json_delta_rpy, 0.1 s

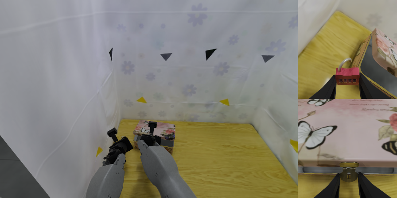R 717 40 114, 69 -13 -71, -18 -98 0, 25. L 703 197 125, 87 -1 -50, 24 -87 43, 31. Base. Camera 152 61 776, 83 0 -55, 0 -100 0

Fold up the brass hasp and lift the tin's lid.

{"right": {"position": {"x": 7.6, "y": -1.2, "z": 15.4}, "rotation": {"roll": -0.3, "pitch": -1.5, "yaw": 0.0}, "grip": 0.25}, "left": {"grip": 0.22}}
